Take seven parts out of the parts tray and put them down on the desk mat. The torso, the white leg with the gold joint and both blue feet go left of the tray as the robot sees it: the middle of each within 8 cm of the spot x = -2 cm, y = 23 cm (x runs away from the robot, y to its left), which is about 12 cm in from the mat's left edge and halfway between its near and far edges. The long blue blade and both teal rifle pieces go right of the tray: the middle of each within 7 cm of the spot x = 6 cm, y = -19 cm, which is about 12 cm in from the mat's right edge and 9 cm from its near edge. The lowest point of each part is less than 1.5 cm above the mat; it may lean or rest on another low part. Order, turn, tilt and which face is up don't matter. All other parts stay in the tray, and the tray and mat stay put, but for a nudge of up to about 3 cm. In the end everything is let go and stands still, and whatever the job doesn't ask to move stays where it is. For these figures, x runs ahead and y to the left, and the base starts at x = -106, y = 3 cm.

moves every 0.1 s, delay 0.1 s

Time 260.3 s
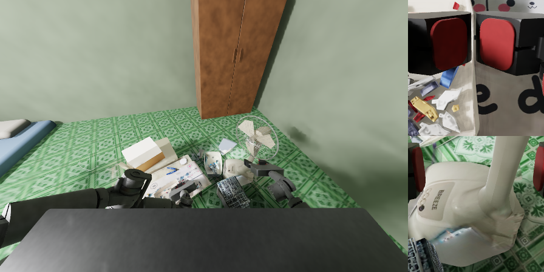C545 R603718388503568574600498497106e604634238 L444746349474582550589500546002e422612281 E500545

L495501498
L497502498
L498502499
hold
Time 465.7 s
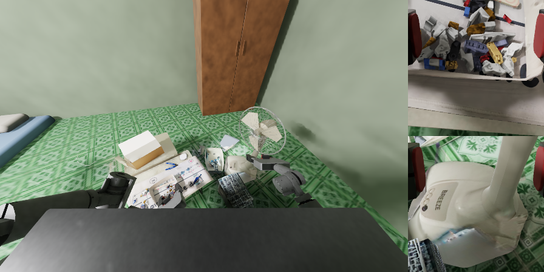C545 R607699390503568573600498498106e612633241 L435724329470570564579481558106e411618281 E500545

L497502502501501503500
L497502501501500503500
L498501500
L500500500500500500500 B500500500
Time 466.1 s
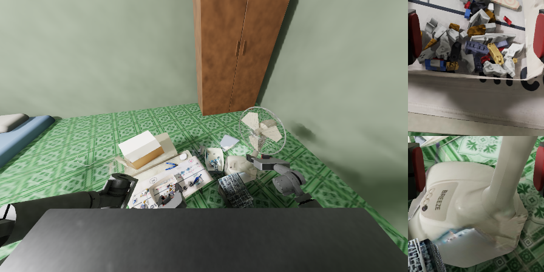C545 R607699390503568573600498498106e612633241 L435724329469568566580482557106e413618279 E500545

L500500500500500500500
L498499501
L499500501
L500500500
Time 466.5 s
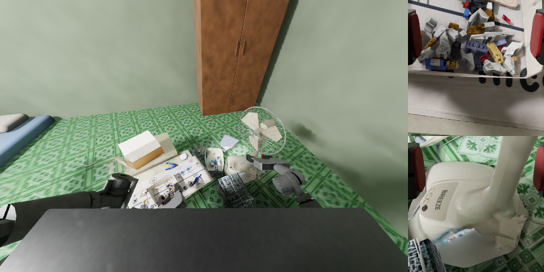C545 R607699390503568573600498498106e612633241 L435723329468568566580482557106e413618280 E500545

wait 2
L500498500
L499495500
L500492500
L500490501
L499490502496502495500e472495512
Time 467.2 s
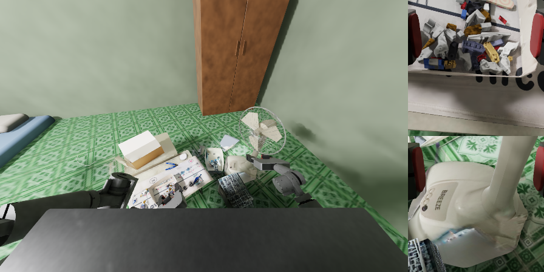C545 R607699390503568573600498498106e612633241 L436721329469568566580481557106e411617281 E500545

L500491503493504489500e450487522
L499491508493504487500
L499492510493503487500
L501495507495502490500
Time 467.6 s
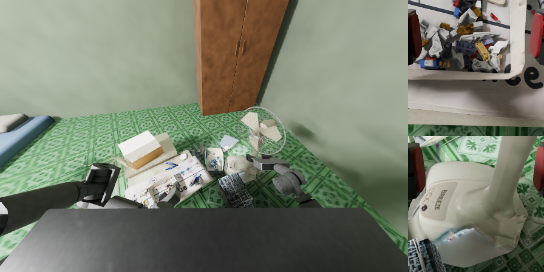C545 R607699390503568573600498498106e612633241 L436717330483578560580475555106e395612288 E500545

L500498504497502493500
L500499503497502494500
L504499503496502494500
L501499503497501496500
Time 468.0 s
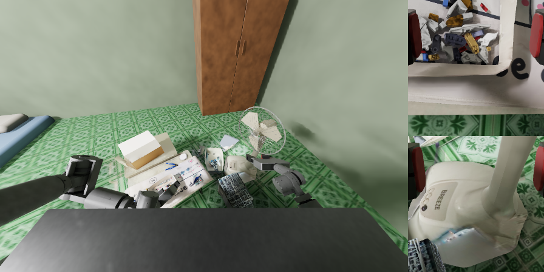C545 R607699390503568573600498498106e612633241 L437717332494583555578469555106e382605292 E500545

L500500503498501496500
L501501502496502496500
L500501503496503496500
L501501503497502496500
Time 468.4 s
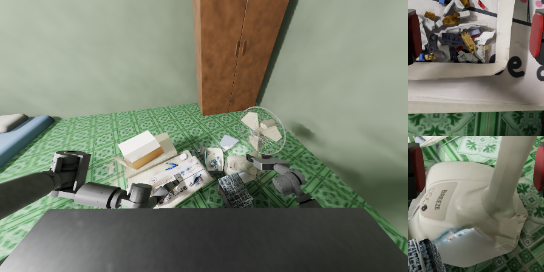C545 R607699390503568573600498498106e612633241 L437717333501586551577467555106e375600294 E500545

L501501501498501498500
L500500501498501499500
hold
hold
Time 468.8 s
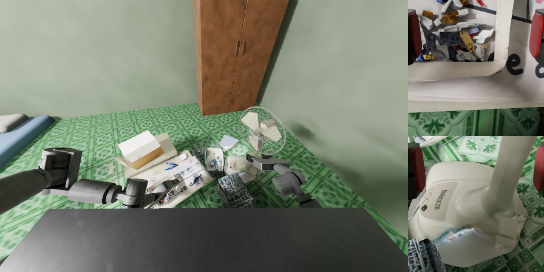C545 R607699390503568573600498498106e612633241 L437717334504587548577466554106e370596294 E500545

hold
hold
L506501503499499499500
L511503505
L510503505498499499500
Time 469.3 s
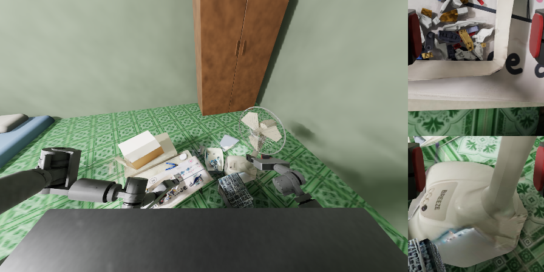C545 R607699390503568573600498498106e612633241 L438718334504588547576466555106e371596294 E500545

L513503504
L513503502
L513503502
L507502501
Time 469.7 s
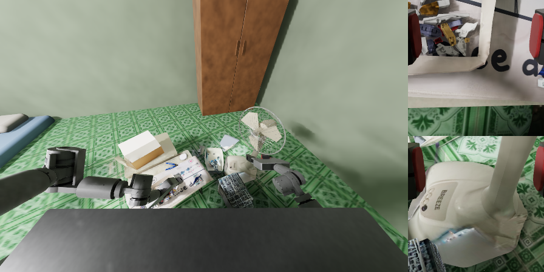C545 R607699390503568573600498498106e612633241 L444718336505588547576466556106e374597296 E500545

L505502499
L505502497
L506501495
L506501494
